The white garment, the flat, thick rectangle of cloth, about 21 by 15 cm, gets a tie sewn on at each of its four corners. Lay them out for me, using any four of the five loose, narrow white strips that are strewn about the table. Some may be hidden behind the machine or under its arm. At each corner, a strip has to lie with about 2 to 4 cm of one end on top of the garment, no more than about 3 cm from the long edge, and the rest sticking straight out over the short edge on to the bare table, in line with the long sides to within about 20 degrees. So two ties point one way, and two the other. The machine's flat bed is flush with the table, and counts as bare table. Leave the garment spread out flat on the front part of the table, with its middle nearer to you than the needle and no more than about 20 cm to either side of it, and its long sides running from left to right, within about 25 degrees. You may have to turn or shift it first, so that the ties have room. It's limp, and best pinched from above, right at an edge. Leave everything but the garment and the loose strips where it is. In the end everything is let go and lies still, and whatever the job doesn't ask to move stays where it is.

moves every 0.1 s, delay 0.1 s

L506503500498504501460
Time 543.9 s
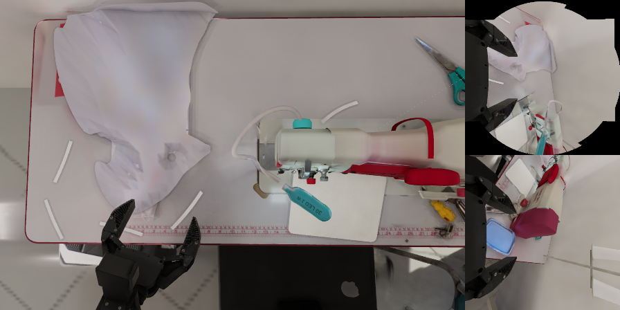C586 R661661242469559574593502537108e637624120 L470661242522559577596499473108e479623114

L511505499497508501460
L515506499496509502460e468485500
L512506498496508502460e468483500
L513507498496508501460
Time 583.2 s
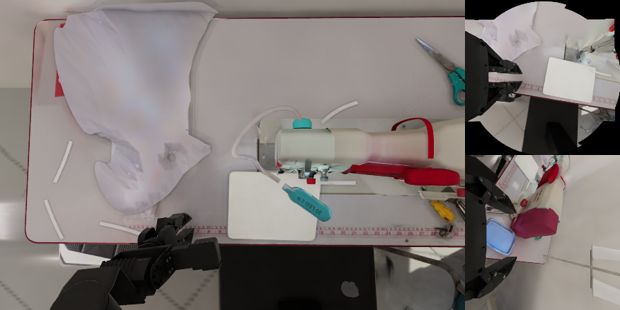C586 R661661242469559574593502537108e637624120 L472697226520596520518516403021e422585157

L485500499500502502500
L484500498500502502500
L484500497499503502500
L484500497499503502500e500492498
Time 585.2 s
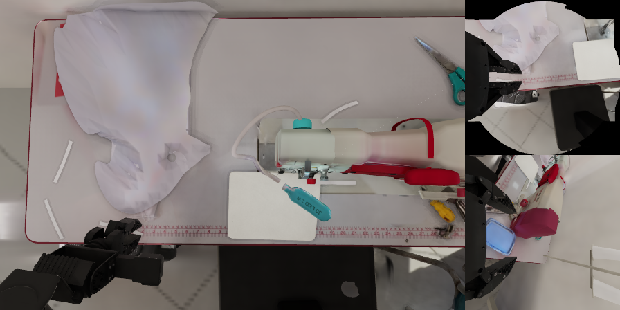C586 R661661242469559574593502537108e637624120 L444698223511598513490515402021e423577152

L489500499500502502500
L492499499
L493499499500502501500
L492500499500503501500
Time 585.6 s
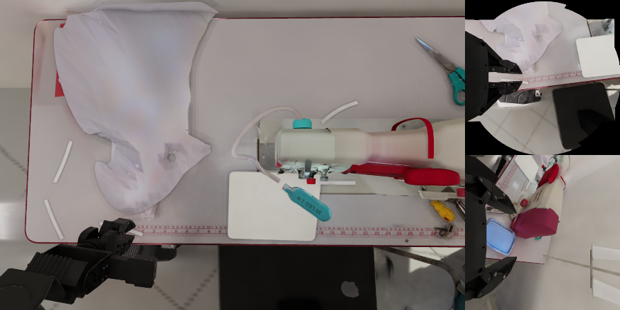C586 R661661242469559574593502537108e637624120 L441698222510599513486514402021e424576152

L492500499
L493499500500501501500
L494499500500502501500
L493500499
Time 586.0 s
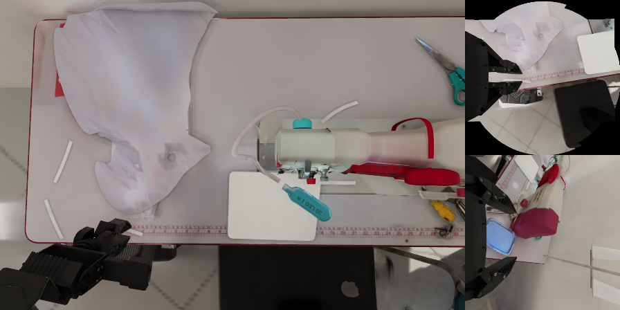C586 R661661242469559574593502537108e637624120 L438698222509599513483514402021e424576152

L493500499500501501500
L494500499500502501500
L494499500
L494499500500501501500
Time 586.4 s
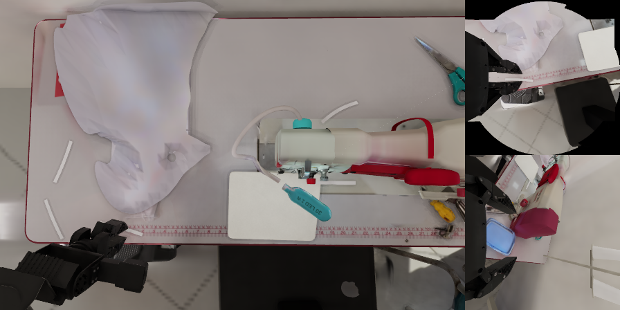C586 R661661242469559574593502537108e637624120 L436699222509599512480514403021e424576152

L494499500500501502500
L494500499500502501500
L494500499
L494500500500501501500
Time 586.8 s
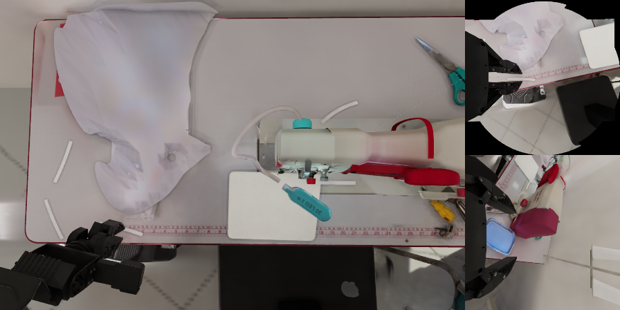C586 R661661242469559574593502537108e637624120 L434699221508599512478513403021e423576152

L497499501
hold
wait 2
L499505500
L498512501
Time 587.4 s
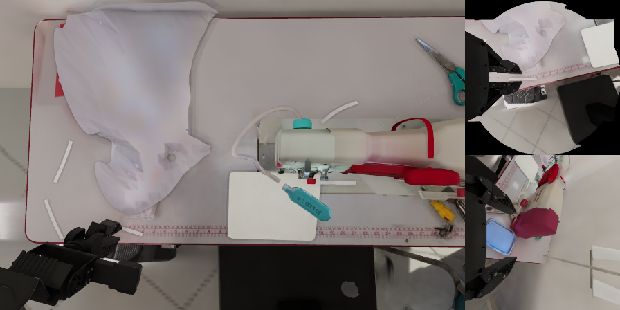C586 R661661242469559574593502537108e637624120 L433699222507599512477513404021e423576152

L497515500501500500500
L497515500
L497513498
L499513500
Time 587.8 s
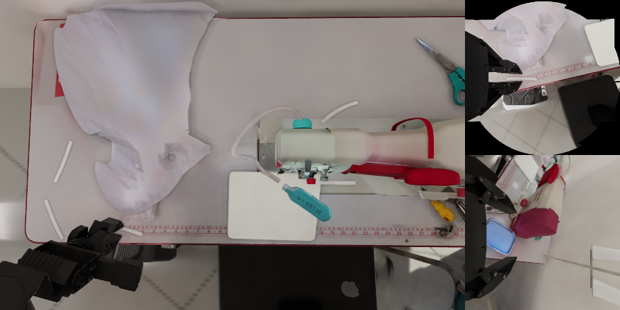C586 R661661242469559574593502537108e637624120 L432704222508599513477515404021e422578156

L499514501
L500509500
L500503499500499500478
L499501500500499500478
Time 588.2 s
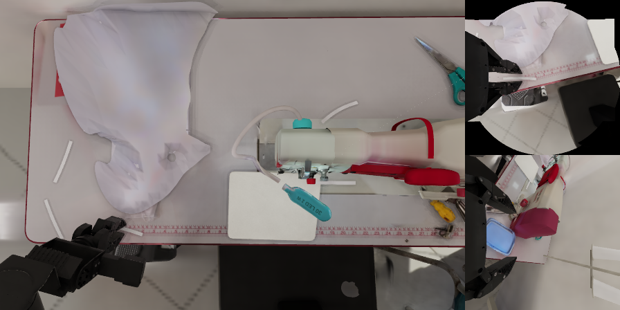C586 R661661242469559574593502537108e637624120 L432708222507599513476514404018e422580159

L500500500500499500486
L500500500500500500492
L501500499500500499492
L500500499500500499492
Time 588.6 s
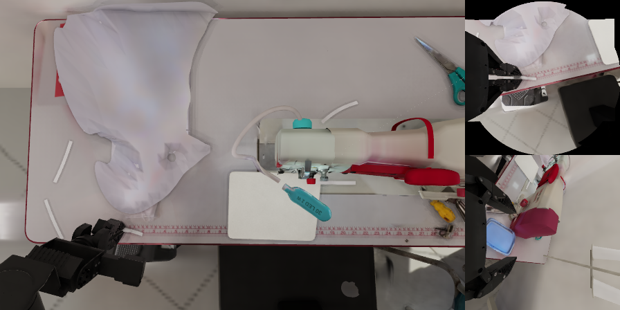C586 R661661242469559574593502537108e637624120 L432708222508599513477514404009e422579158

L499494499
L499488499
L500485500
L500490501
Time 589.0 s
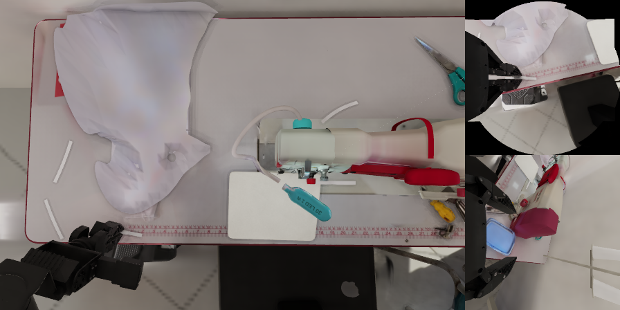C586 R661661242469559574593502537108e637624120 L432706221508599513477514404009e422578156

L500490500
L500487499
L500485500e503489494
L500484500e502489495
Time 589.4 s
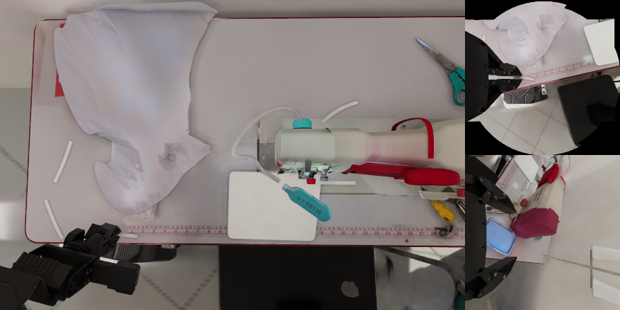C586 R661661242469559574593502537108e637624120 L432701221508599513477514404009e423576153

L500485498
L500491498
L501497500
L501499500
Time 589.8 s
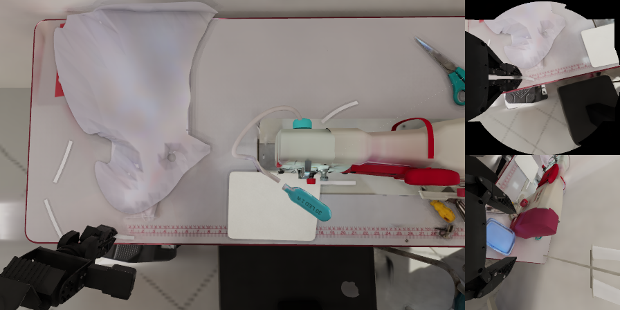C586 R661661242469559574593502537108e637624120 L431696221508599513477515404009e424573151

hold
hold
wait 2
L505498501500497499492
L511497502500494499492
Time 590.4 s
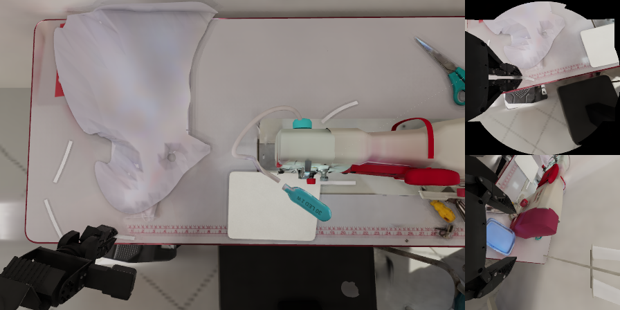C586 R661661242469559574593502537108e637624120 L432696221508599513478515404009e424573151

L515496503501494498492
L515496502501495498492
L513497502500495498492
L514497502500495498492
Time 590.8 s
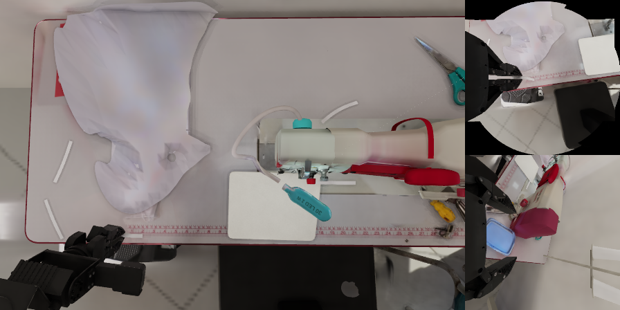C586 R661661242469559574593502537108e637624120 L437695221509599514486515402009e425573149

L515497503501495498492
L516497502501495498492
L514498502501496498492
L513499502501497498492e499497503
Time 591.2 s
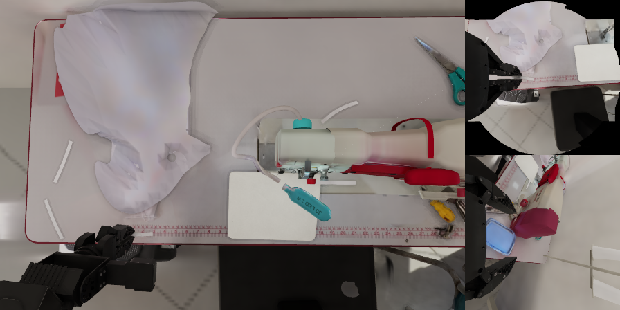C586 R661661242469559574593502537108e637624120 L443694222511598515494516401009e425573149

L514499502500496498492e499497504
L515499502500497499492
L516499502501497499492
L515499501501497498492
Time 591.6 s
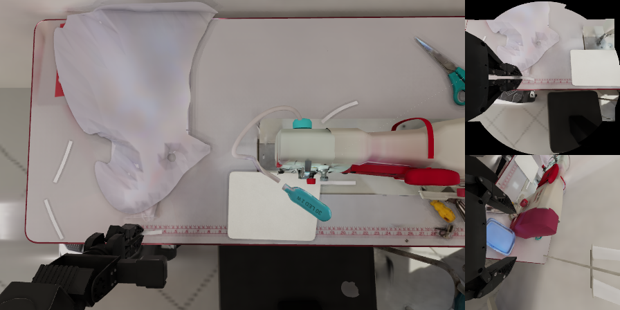C586 R661661242469559574593502537108e637624120 L448693222512598517500517401009e425573150

L515499502500497498492
L515499503500497499492
L517500503501497498492
L517500502501497498492
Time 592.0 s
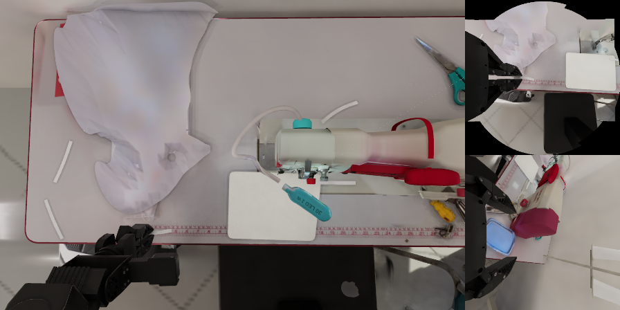C586 R661661242469559574593502537108e637624120 L454693222513598517505517402009e424574150

L514500502
L515499502501498499492
L515500502501498498492
L517500502500498498492e497501509
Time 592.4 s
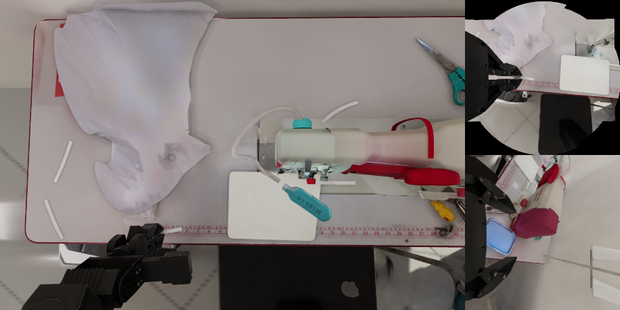C586 R661661242469559574593502537108e637624120 L459693223514597519509518402009e424575151

L516500502500498498492e496501511
L515500501500499499492
L513500501501498499492
L516500502
